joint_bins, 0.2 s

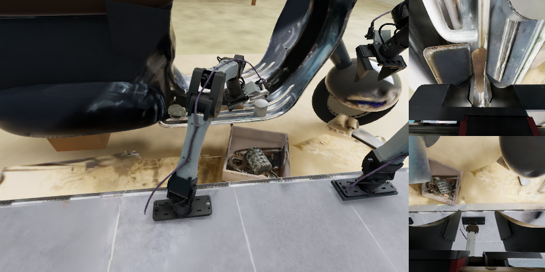R joints -11 86 110 -88 -5 -9, 275 -382 238, 45 0 -89, -1 -100 0, 87. L joints -31 128 116 -56 8 57, 442 83 27, 25 -31 -92, -97 -4 -25, 29. Camera -323 303 593, 71 -9 -70, -12 -99 0

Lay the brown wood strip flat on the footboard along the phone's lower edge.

128 128 128 128 128 128 255 129 133 136 124 128 130 0
